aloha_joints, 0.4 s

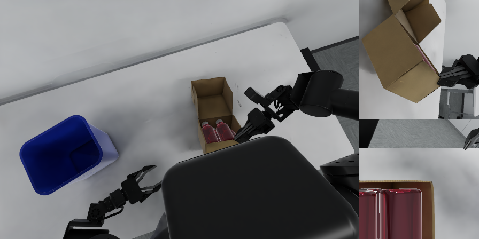R joints -3 -83 39 -127 -57 33 55, 172 -192 178, -37 76 -53, 75 -10 -66, 2. L joints 64 33 10 -129 8 -16 -53, 131 136 180, 24 -92 -32, -97 -26 0, 50. Camera 154 46 859, 21 -6 -97, -28 -96 0
[1.115, 0.581, 0.174, -2.259, 0.139, -0.280, -0.931, 0.47, -0.044, -1.457, 0.674, -2.211, -0.994, 0.570, 0.958, 0.02]

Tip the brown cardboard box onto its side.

[1.115, 0.578, 0.174, -2.262, 0.143, -0.285, -0.931, 0.47, 0.089, -1.648, 0.784, -2.243, -0.757, 0.119, 0.748, 0.00]
